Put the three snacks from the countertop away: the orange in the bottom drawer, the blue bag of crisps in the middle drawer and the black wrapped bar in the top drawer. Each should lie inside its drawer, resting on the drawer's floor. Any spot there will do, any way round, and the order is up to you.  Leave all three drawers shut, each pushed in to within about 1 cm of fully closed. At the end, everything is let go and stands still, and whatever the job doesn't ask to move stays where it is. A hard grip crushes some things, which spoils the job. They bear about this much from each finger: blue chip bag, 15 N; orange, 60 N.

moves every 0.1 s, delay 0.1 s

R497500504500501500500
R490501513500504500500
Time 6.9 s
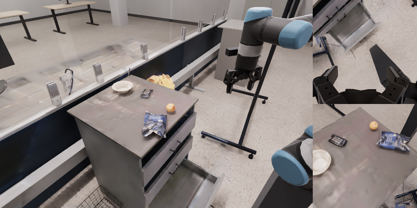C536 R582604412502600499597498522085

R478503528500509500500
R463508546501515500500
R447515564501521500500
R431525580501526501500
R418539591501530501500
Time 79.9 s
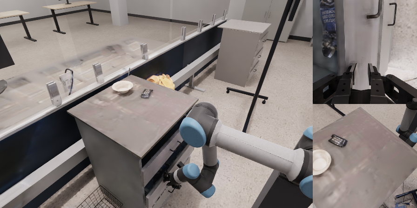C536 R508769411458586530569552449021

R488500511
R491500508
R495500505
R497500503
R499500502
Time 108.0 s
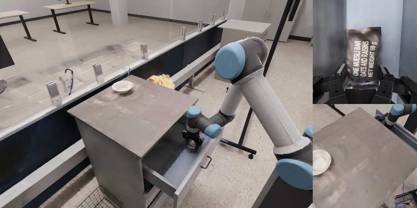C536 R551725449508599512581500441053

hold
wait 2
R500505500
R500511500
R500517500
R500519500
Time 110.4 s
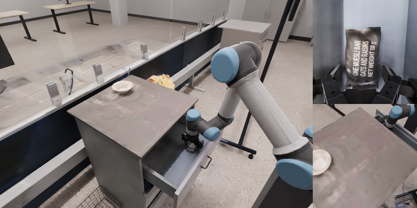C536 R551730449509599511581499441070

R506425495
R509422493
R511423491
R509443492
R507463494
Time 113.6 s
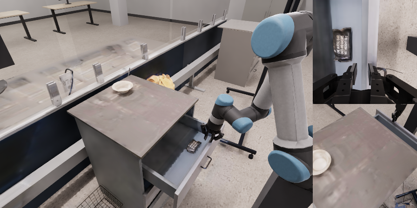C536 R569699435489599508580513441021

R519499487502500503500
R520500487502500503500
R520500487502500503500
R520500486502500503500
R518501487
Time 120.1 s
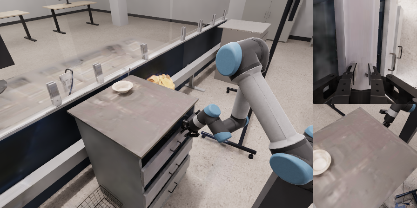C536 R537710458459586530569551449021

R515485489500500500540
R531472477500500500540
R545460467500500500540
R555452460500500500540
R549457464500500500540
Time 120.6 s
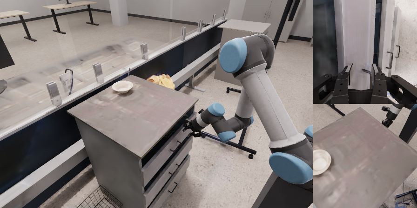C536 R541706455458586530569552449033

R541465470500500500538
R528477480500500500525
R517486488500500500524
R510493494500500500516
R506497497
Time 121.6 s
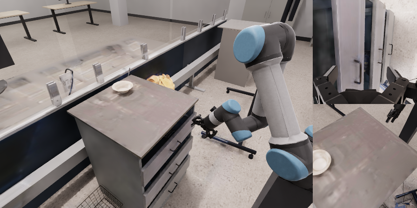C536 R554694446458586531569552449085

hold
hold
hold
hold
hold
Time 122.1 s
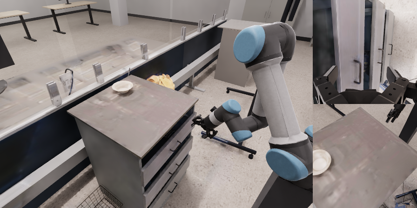C536 R554694446458586531569552449085

hold
hold
hold
hold
hold
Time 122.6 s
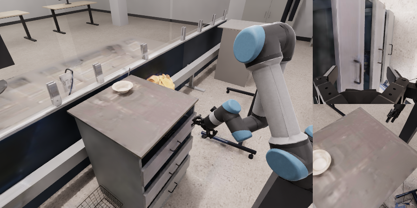C536 R554694446458586531569552449085

hold
hold
hold
hold
hold
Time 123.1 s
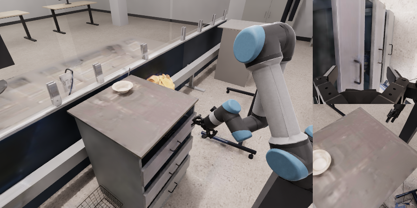C536 R554694446458586531569552449085

done
